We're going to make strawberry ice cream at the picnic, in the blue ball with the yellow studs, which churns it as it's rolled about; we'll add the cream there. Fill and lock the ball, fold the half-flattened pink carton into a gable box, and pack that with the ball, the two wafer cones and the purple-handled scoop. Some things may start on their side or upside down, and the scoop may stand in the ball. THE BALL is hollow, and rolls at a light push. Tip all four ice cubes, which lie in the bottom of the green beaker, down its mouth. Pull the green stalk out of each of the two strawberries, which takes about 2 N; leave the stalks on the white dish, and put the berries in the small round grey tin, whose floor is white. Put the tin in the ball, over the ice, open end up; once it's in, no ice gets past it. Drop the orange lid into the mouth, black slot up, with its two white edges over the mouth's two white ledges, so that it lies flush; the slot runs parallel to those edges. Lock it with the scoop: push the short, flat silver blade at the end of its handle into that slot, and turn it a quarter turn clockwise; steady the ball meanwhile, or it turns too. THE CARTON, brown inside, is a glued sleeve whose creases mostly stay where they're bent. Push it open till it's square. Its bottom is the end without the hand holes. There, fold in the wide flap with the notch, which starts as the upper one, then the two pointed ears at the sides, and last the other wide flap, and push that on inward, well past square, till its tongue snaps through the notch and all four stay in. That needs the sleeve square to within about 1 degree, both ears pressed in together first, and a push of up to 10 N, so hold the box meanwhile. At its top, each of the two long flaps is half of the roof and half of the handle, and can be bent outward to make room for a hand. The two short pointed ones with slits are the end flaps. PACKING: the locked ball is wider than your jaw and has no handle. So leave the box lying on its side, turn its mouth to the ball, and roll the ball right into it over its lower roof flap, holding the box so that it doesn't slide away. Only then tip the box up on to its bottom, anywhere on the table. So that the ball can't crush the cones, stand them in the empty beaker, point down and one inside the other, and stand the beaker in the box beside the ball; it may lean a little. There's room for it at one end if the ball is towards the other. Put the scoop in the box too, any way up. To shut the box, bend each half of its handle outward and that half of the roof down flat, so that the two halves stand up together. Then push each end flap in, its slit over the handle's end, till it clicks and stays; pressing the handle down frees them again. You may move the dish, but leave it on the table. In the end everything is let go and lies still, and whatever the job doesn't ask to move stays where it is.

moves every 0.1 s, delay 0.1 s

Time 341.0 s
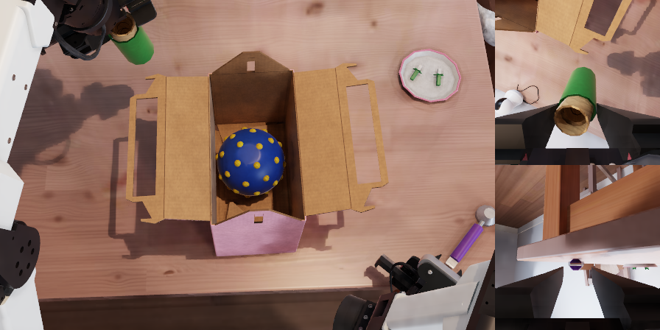C567 R576718297560547565426501567034 L460661362513590543410529466045

R504494502503499497500 L525466474503504497490
R504495502503499497500 L526481472499505498490
R503496501 L523491473496504499490
R502496501 L523495472495504500490
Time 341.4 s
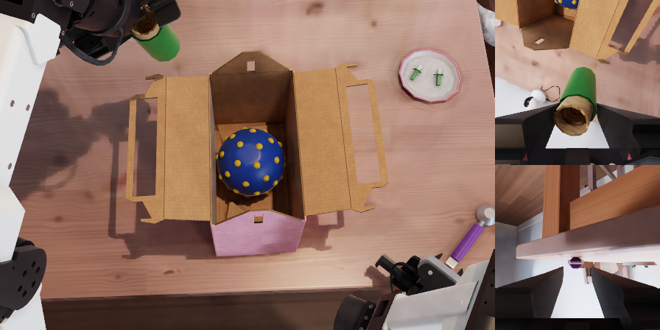C567 R576717297560546566426501567034 L471647353519586547410534474045

R502496502 L525496471495505500490
R502496501 L526499470494505500490
R502497501 L516499481496503500490
R502497501 L516501482496503500490
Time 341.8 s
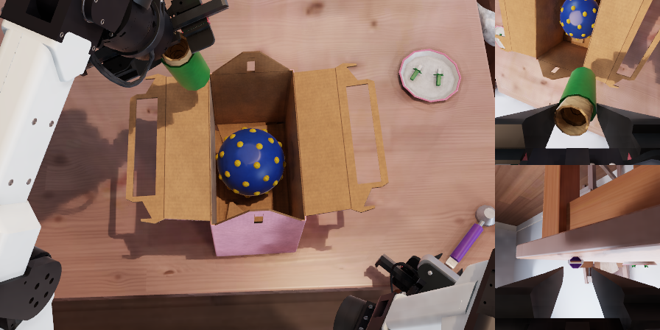C567 R576717297560546566426501567034 L481646342522590539408532478045

R502497501 L521502478496503501490
R502496502 L527502472495505501490
R502496501 L517501481497503500490
R502497501 L515504482498502500490
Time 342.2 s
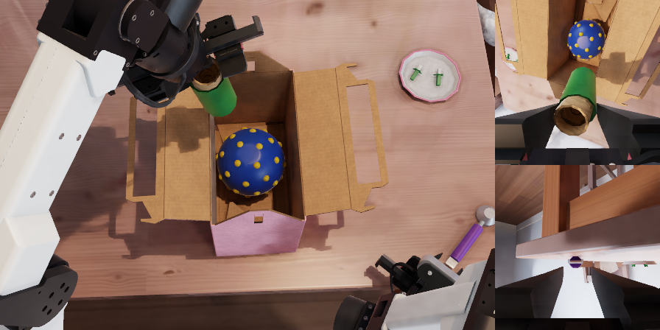C567 R576717297560545566426501567034 L490647334523592532406530481045

R502498501 L520505478498503500490
R502498501 L527503473499504499490
R501498501 L518501483
R501498501 L516502485500502499490
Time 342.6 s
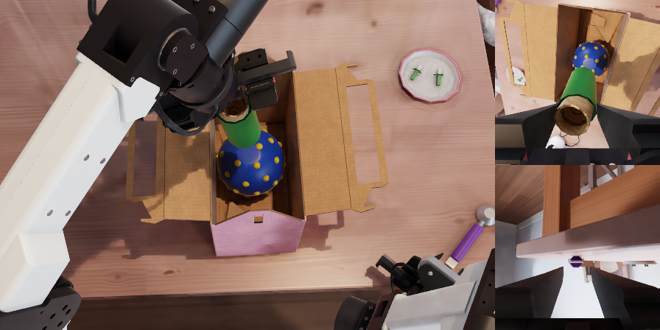C567 R576717297560545566426501567034 L497650326523593527405528484045

R501498501 L519504481500503500490
R501498501 L525506475499504500490
R501498501 L518517482497503502490
R501498501 L509527491496501505490
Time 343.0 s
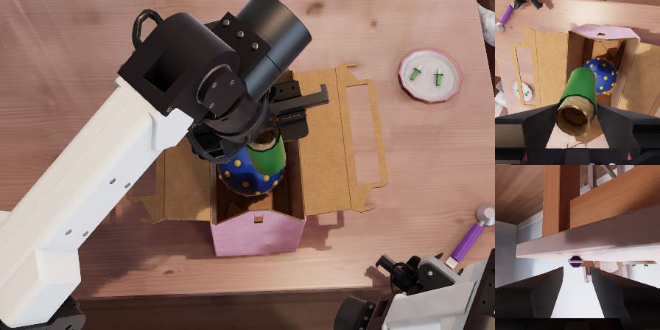C567 R576717297560545566426501567034 L506653318523595523404526488045

R502498501 L505529496495500505490
R502498501 L504525498496500504490
R501498501 L502521500497500504490
L501517500497500503490
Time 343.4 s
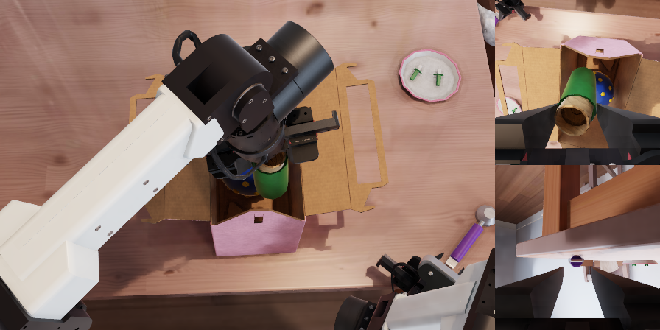C567 R577717297560545566426501567034 L507664316516597517402518488045

L500514500498500503490
L500511500498500502490
L500508500
L500507501499500501490
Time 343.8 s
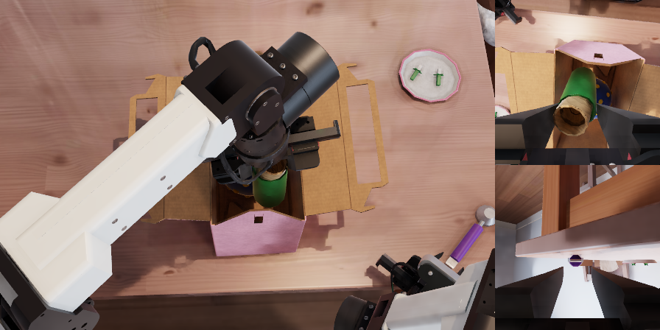C567 R576716298560544567426501567034 L508670315512598513402514487045

L500507501499500501490
L499507500499500501490
L499507500499500501490
L500504501
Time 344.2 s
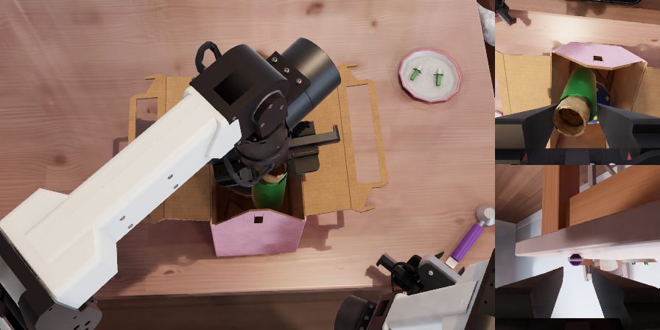C567 R576716298560544567426501567034 L508672315511599512402512487045

hold
hold
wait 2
L499514501
L499529500
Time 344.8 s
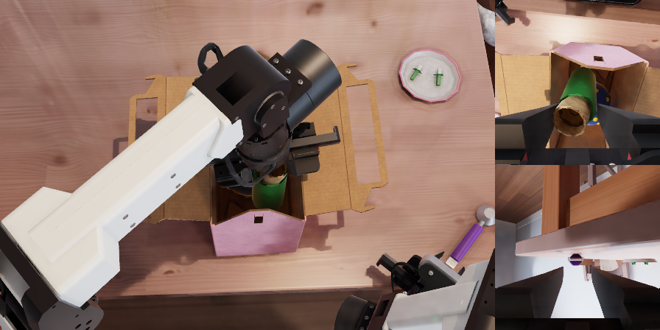C567 R577716298560544567426501567034 L507674315510599511402511487045

L500525501
L503523502
L502526503
L502528502
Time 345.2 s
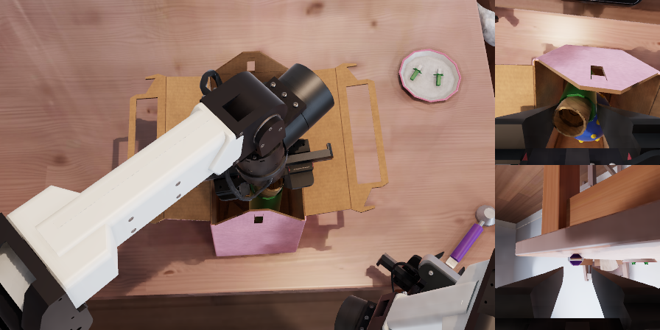C567 R577716298560544567426501567034 L507686315509599510401510487045

L502524502
L503512502
L502506502
L502506501
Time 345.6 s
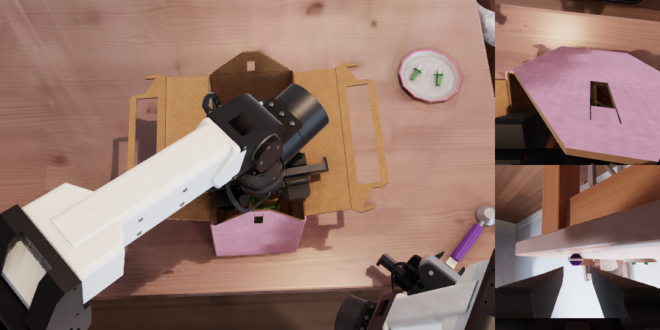C567 R577716298560544567426501567034 L507694315509599511402511487045

L501504500500500499514
L501500500500500499512
L501498501500500500509
hold
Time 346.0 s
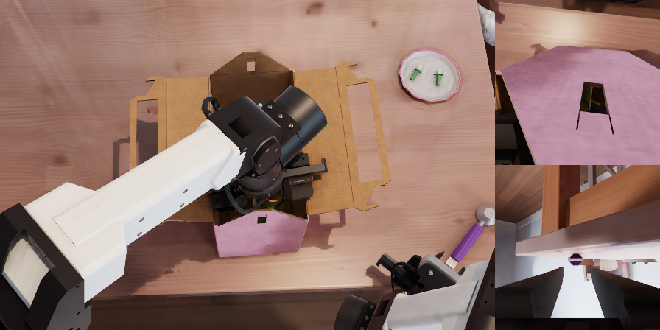C567 R577716298560544567426501567034 L507696316510599511402511486055

hold
hold
L500493499
L500486499
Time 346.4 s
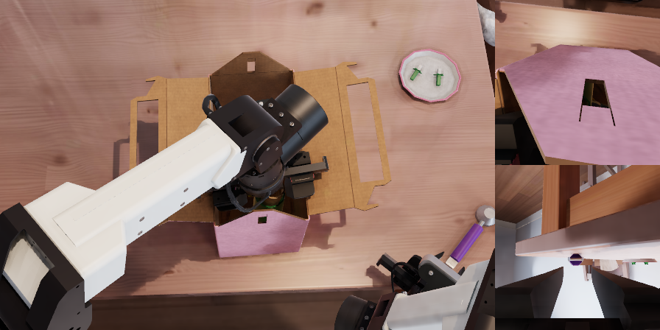C567 R577716298560544567426501567034 L507695316510599511402512486055

L500481499
L499480498
L498488497
L498496497
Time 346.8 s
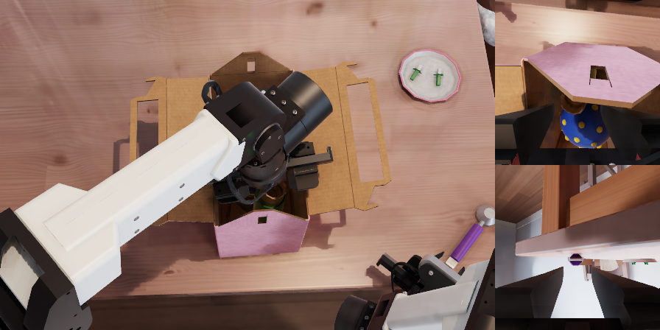C567 R577716298560544567426501567034 L508689316511599512402512487056

L498499498
hold
hold
R506504505499501501500 L499486499
R511507511 L499472499
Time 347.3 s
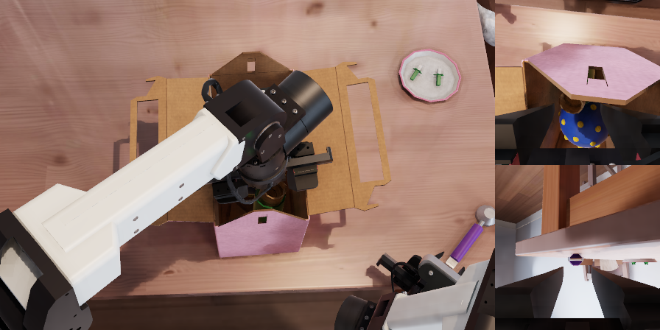C567 R577716298560544566426501567034 L508687316510599511402512487056

R509508513 L498465498
R504506512 L496467497499500500500
R502504509 L488475498500499495500
R501503508 L481482500502498489500
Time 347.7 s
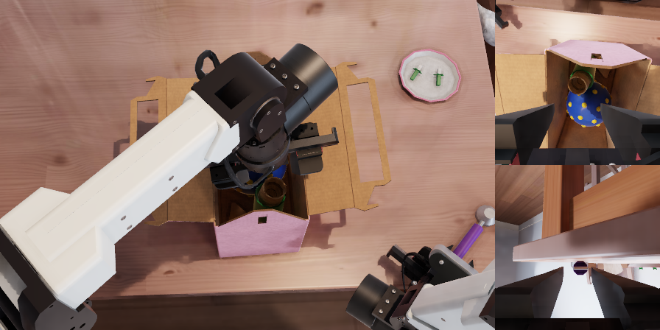C567 R581719301561545565427501568034 L507675316512598512402514487056

R499501505500499501466 L476484505504498484495
R498500503500500501466 L478484507506498480495
R498500502500500501479 L479486507507499479493
R499501501500500501485 L479487507507499478495
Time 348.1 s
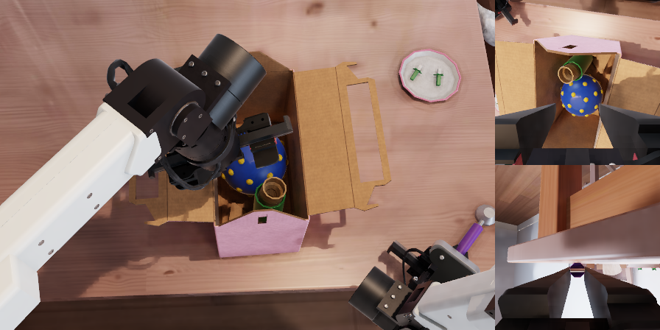C567 R581719303561545565426501568016 L497670316529594517407532483051

R499501500500500501485 L479488508508499478494
R499501501500500501485 L479490508508499479500
R498496501 L480492507508499480495
R498491501 L483493506507500482500
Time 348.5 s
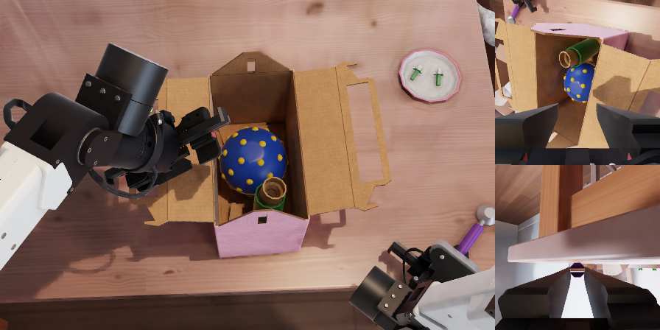C567 R582719303561545565426502568016 L487668318550583526418555482044

R499491500 L487493506506501485500
R500493499 L490493505505501488500
R499495499 L491494503505501490500
R498496500 L492495502505501492500
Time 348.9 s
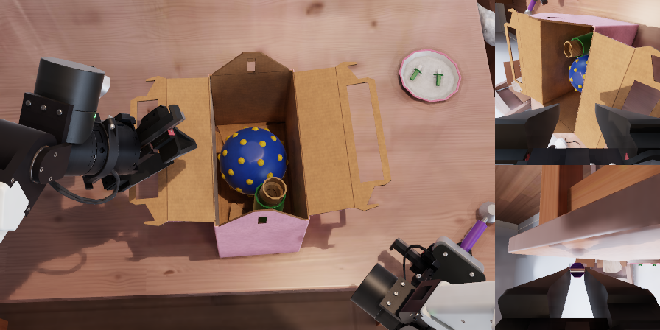C567 R582716303561545565426502568016 L481667320561573531428567483042

R498497500 L494494502504501493500
R498497500 L495494502504501494500
R499497500 L495495502504501494500
R499497501 L495495502504501494500
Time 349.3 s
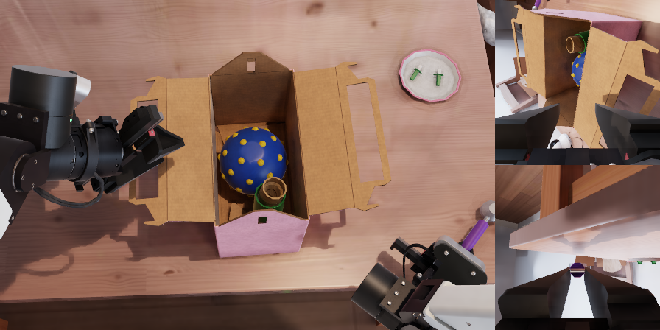C567 R582714302561545565426503567016 L477667321566567534434574484042

R498498501 L496495502504501495500
R498499501 L499495501503502497500
L501495500503502498500
L502495500502502499500
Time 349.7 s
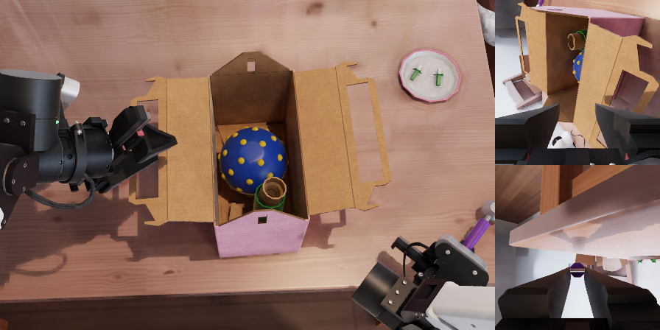C567 R582713303561545565426502568016 L475667321569564535437576485042

L501496500
L501496500
L501497499
L501497500
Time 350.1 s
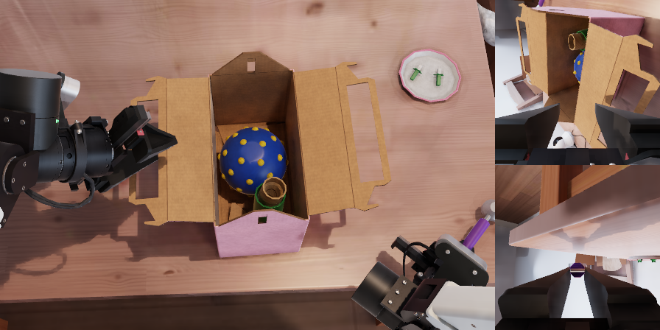C567 R582713303561545565426502568016 L475666321569564535437576486042

L501496500
L501496500
L501496500
L501497500
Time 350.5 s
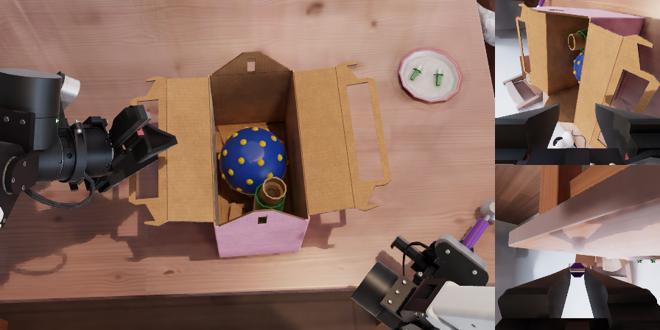C567 R581713303561546565426502568016 L475666321569564535437576486042

L501497500
L501497500
L501497500
L501497500
L501497500
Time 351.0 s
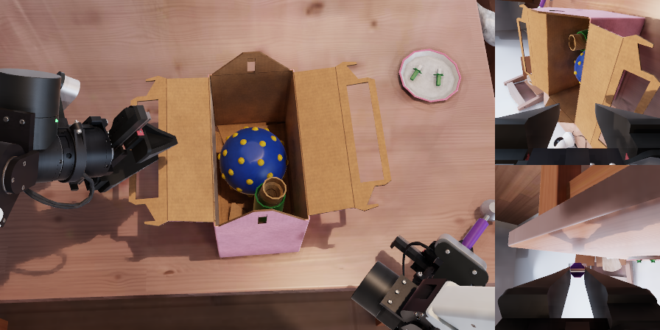C567 R581713303561546565426501568016 L475666321569563534437577487042

L501498500
hold
hold
hold
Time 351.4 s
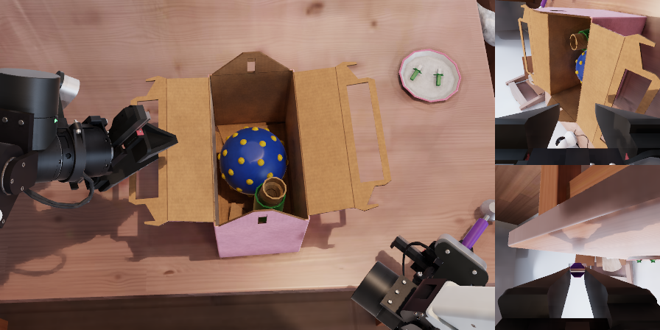C567 R581713303560546565426501568016 L476665321570563535437577488042

hold
R495486500499500502490 L491500502502499495500
R489472501498499505490 L481500503503498490500
R489465500497499505490 L476499505504498487500
R491467498496499504490 L478497504505499486494
R490467498495500504490 L478497504505500486494
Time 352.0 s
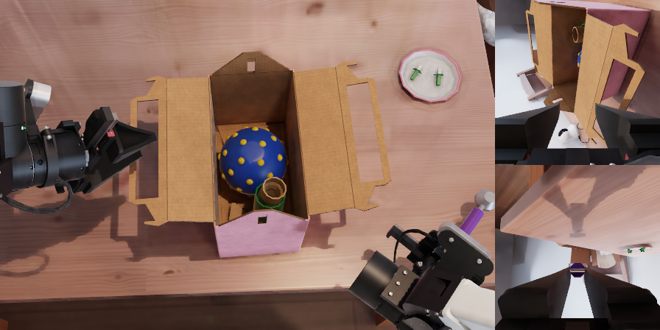C567 R576703304556551566425496566016 L468666322575552539448584488041

R490466499495500504490 L478497504505500487500
R490466499496500504490 L480502504504500487500
R490466499496499504490 L483507503504499487500
R490466499496499505490 L485509503505499487500
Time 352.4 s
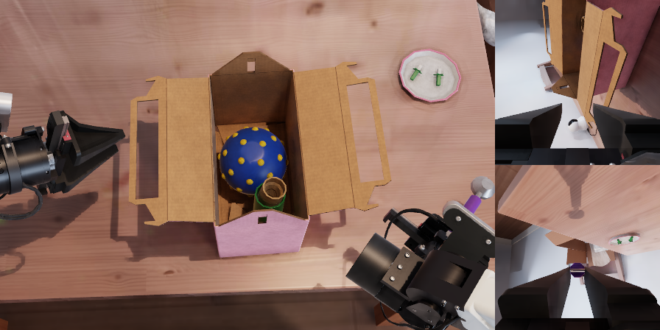C567 R572691304552557564425494566016 L461666323581539543461592492037

R489466500496499505490 L491517502505499487500
R489466500496499505490 L496526501504499487500
R489466500496500505490 L498530502504499487500
R489466499496500504490 L498515503504499492500
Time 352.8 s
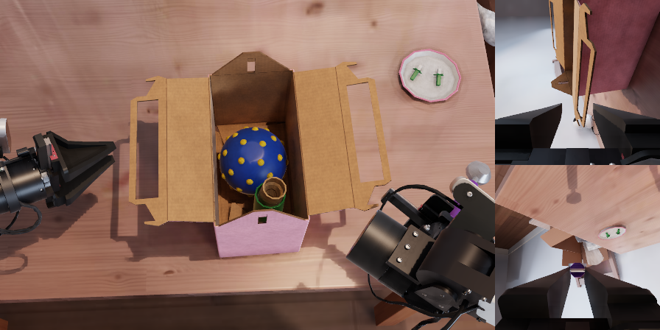C567 R566676305545564563425489565016 L457676323586521546478597496037

R488466499496499504490 L499501503503499497500
R489467499496499505490 L500496501
R487468500495499506490
R484469501494499506490
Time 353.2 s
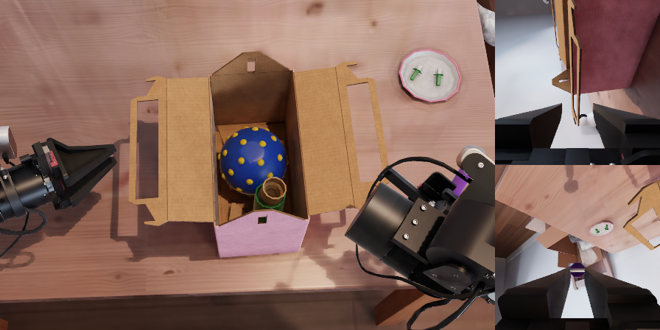C567 R560662306539569561425485565016 L456677324586516548482598499037

R486476501494499505490
R482482501492497506490
R476484502490496508490
R469490504487495511490
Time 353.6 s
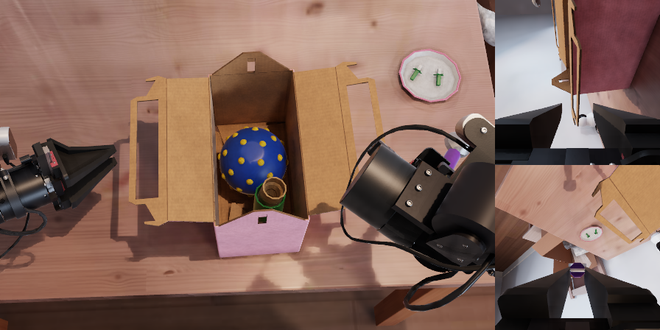C567 R553653307530577556426483564016 L456678324586516548483598499037

R466498504485494512490
R463502504485493512490
R461502504487493512490
R472502503491495509490
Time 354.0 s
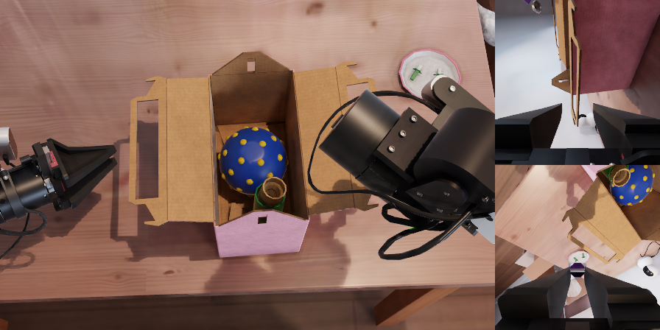C567 R539651309514589543424482562016 L456678324586516548483598498037

R472502504492495509490
R466500506492495511490
R467501505493495510490
R466501505493494510490
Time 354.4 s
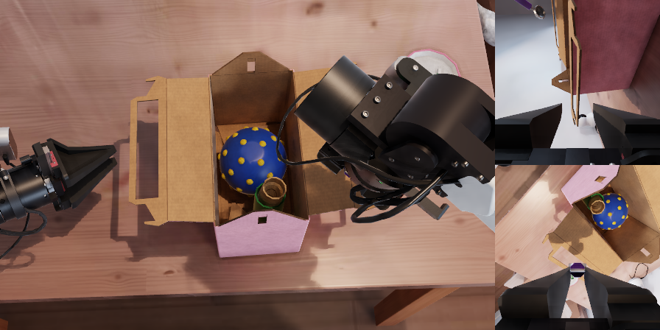C567 R528651309500594533423479560016 L456678324586516548483598498037

R463501506493494511490
R465502507493494511490
R464501507493494512490
R462500507493494512490
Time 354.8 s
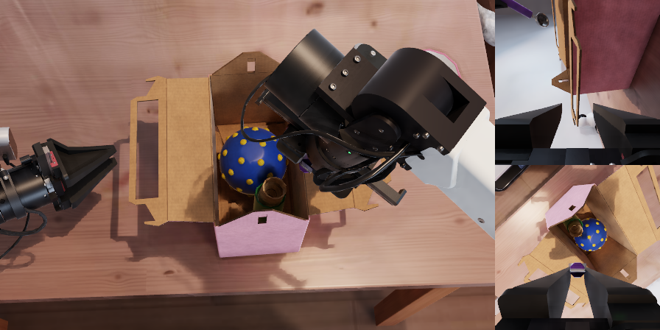C567 R515651311486596524422475557016 L456678324586516548483598498037

R464500506493494511490
R465501506491494512490
R466500506491494512490
R473502504492494509490
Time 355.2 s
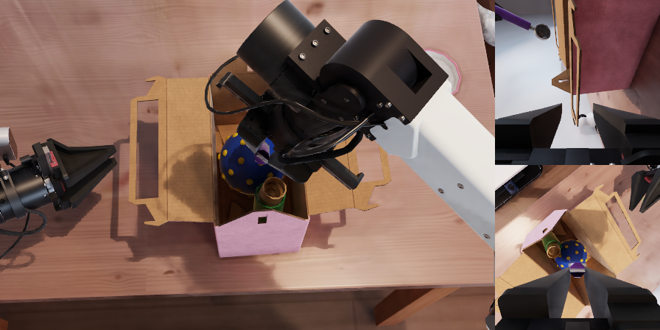C567 R504651313473595515422469554016 L456678324586516548483598498037

R484504501490493508490
R492505500486492507490
R496511500488494504490
R498517499492497501490
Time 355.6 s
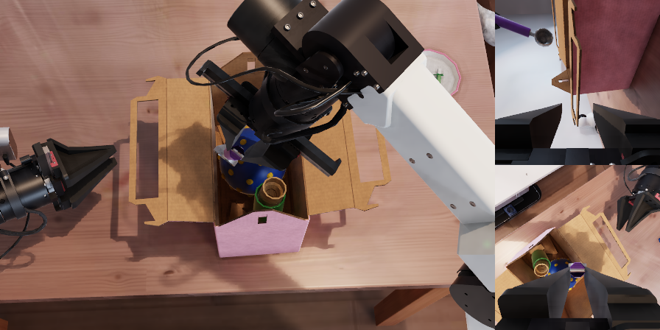C567 R496652314461592498421468553016 L456678324586516548483598498037

R498516498496498500490
R497511501498499501490
R497507502
R498507502499499501490
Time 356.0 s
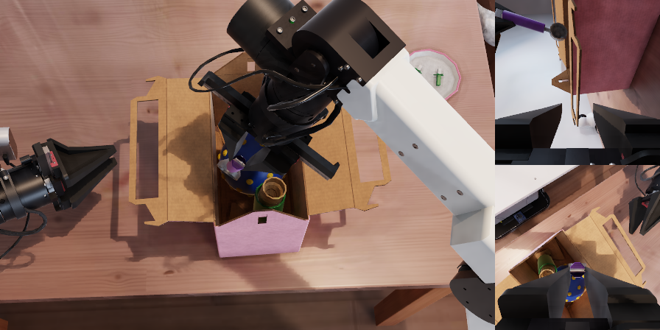C567 R497658313464593491420473553016 L456678324586516548483598498037

R498507502499499501490
R498507502499500500490
R498507502498500500490
R498504502
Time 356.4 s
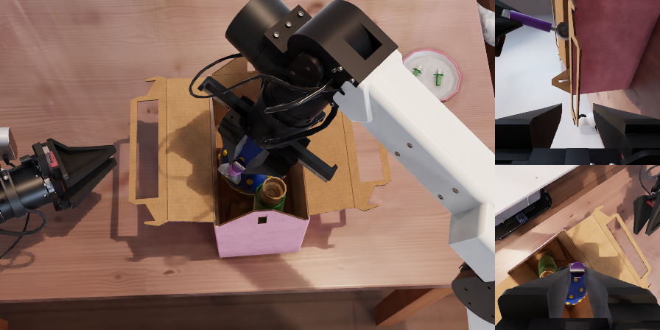C567 R497661313464593490419475553016 L456678324586516548483598498037

R498503502
R498503501
R498502501
R499502501
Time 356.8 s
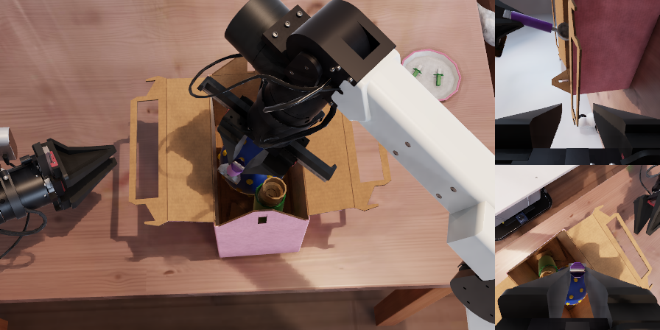C567 R496661313464593490419475553016 L456678324586516548483598498037

R499502501
R498502501
R498502501
R498502501
R498502501
R498502501
R498501501
R498501501
R498502501
R498503501
R499502501
R498502501
R499502501
R498502501
R498502501
R499502501
R499502501
R498502501
R498502501
R499502501
R498502501
R498517501494499500490
R497531501488499500490
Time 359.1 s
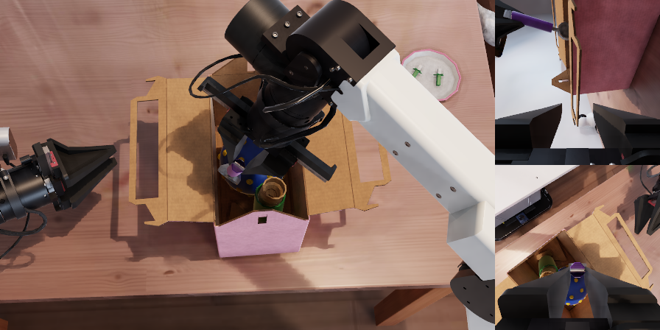C567 R496661313465593490419475554016 L456678324586516548483598498037

R497533502488499500490
R496533503491499500490
R496535502494499501490
R496526502496499501490
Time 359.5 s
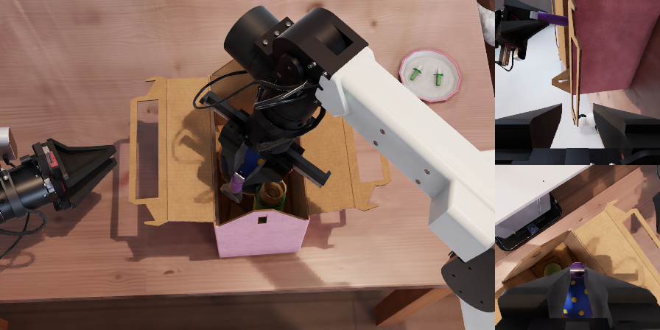C567 R497674313467591477418485556016 L456678324586516548483598498037

R496524503
R496524502
R497520502
R497514503
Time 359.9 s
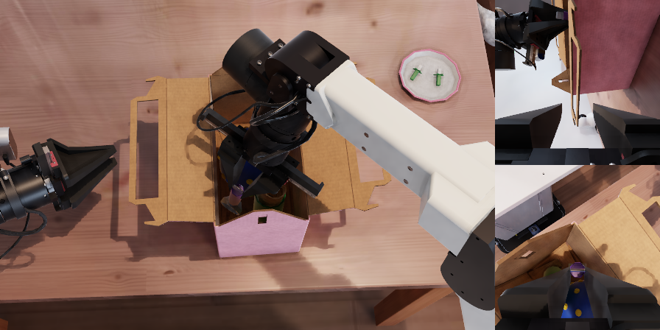C567 R496683313468591474418487556016 L456678324586516548483598498037

R498514503
R498514502
R498511502
R498505502500500502514
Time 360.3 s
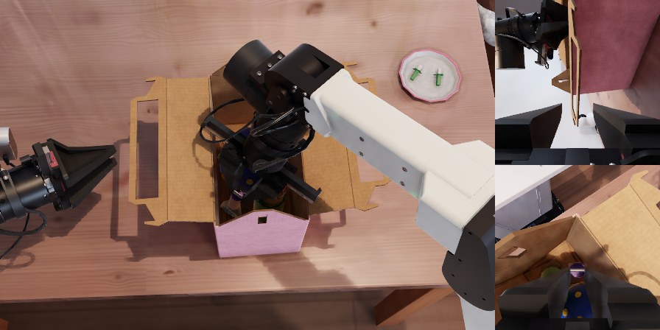C567 R496690313467591475418486556016 L456678324586516548483598498037

R498501502500500502510
R498499501500500502508
hold
hold
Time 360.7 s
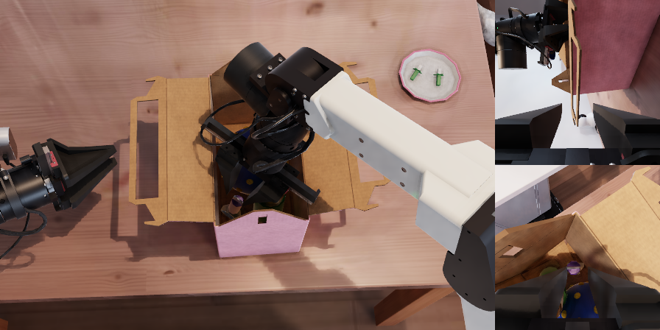C567 R496690313466591475418485556025 L456678324586516548483598498037

hold
R499490501
R499481501
R500485500
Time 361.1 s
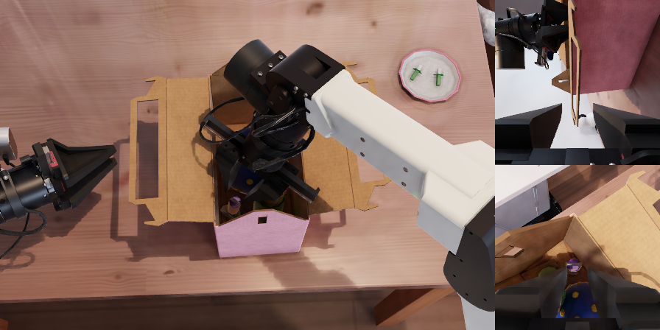C567 R495688314465590476418483555025 L456678324586516548483598498037

R502496498
R502502498
R501502499
hold
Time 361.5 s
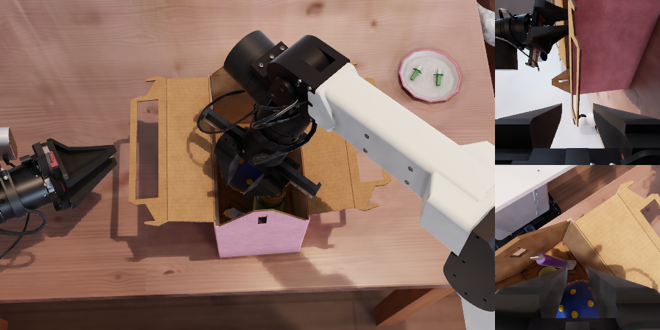C567 R495685314465590475418483556025 L456678324586516548483598498037

hold
hold
hold
R502486500
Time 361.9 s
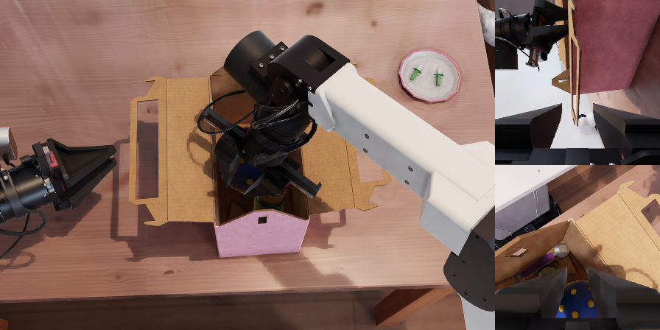C567 R495685314465590475418484556025 L456678324586516548483598498037

R503471501501500501500 L500499500
R504462501
R505462500502500501500
R505465499502500502500
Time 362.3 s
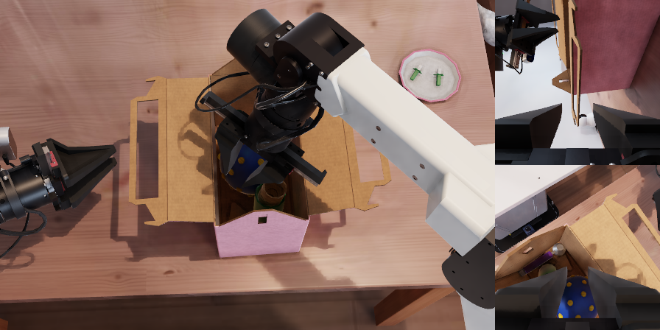C567 R496676315464590477419481555025 L456677324586516548483598499037

R505468500502500502500
R506480501507500506500
R507491501512500509500
R517495508516500513500
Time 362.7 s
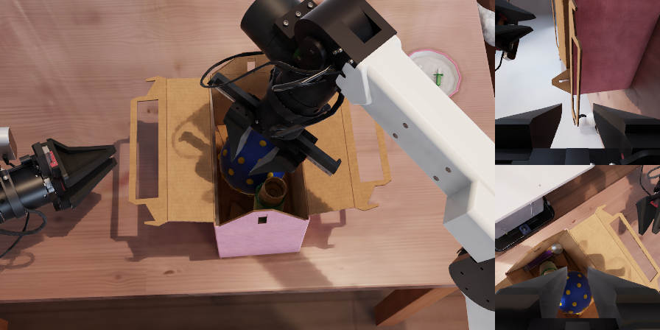C567 R498665314459589481420475554025 L456677324586516548483598498037

R525494515519501515500
R521495514514501511500
R521494513514500510505
R526496511515499512505
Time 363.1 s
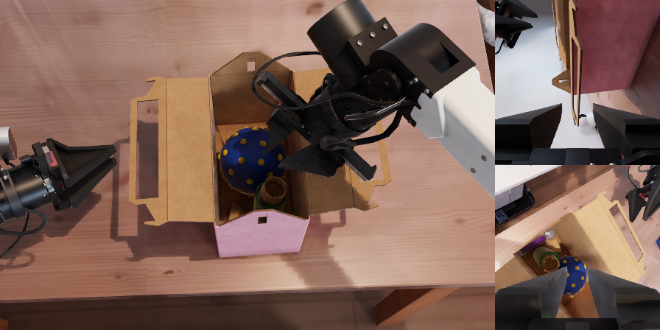C567 R507664317448585495425457551025 L456677324586516548483598498037

R525495511514499510500
R524493513515499511500
R527494511516498512500
R525493511514499510500
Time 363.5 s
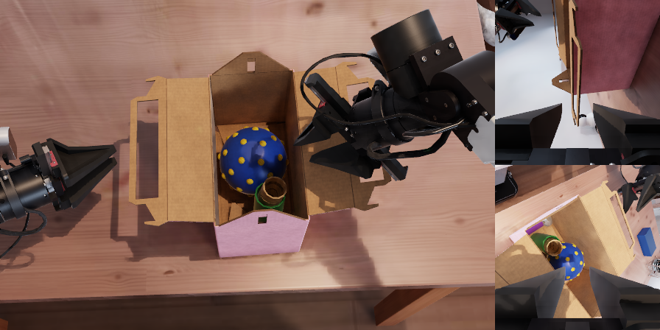C567 R516664320438578506431442544029 L456677324586516548483598498037

R525492511515499510500
R528494511516498512500
R526493510515499510500
R525492510516499510500
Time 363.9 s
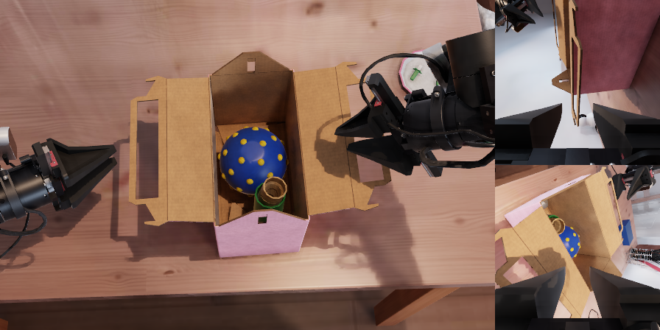C567 R530664324428567519442427535029 L456677324586516548483598498037

R528492510517498512500
R526493510515498510500
R525495509516498510505
R525496508517498511505
